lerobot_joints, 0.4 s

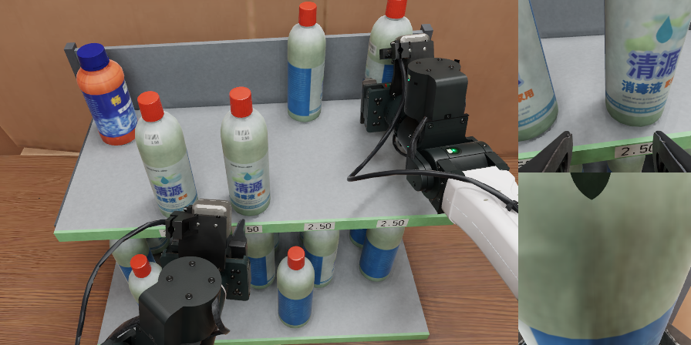R joints 12 106 95 -5 4 1, 569 -148 363, 97 12 -22, 13 -99 1, 58. L joints -40 61 43 3 -34 -9, 331 94 308, 97 -10 -21, -10 -100 1, 47. Camera -9 8 793, 67 6 -74, 4 -100 -5
{"right_j1.pos": 11.8, "right_j2.pos": 105.7, "right_j3.pos": 95.2, "right_j4.pos": -5.0, "right_j5.pos": 4.0, "right_j6.pos": 1.3, "right_grip.pos": 60, "left_j1.pos": -39.9, "left_j2.pos": 60.5, "left_j3.pos": 43.3, "left_j4.pos": 2.7, "left_j5.pos": -33.9, "left_j6.pos": -9.0, "left_grip.pos": 48}

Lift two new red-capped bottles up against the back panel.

{"right_j1.pos": 14.2, "right_j2.pos": 109.7, "right_j3.pos": 103.0, "right_j4.pos": -3.3, "right_j5.pos": 8.9, "right_j6.pos": 2.6, "right_grip.pos": 18, "left_j1.pos": -15.6, "left_j2.pos": 51.7, "left_j3.pos": 37.8, "left_j4.pos": 1.5, "left_j5.pos": -5.9, "left_j6.pos": -1.3, "left_grip.pos": 41}
